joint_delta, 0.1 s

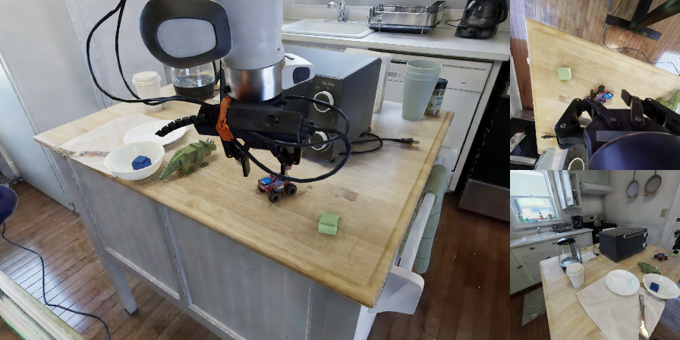R joints -4 14 -30 -136 26 153 -71, 433 -305 86, 14 1 -99, -25 97 -2, 68. Camera 19 -552 412, 70 46 -55, 52 -85 -4

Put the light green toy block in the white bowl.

R468567486594488424492501
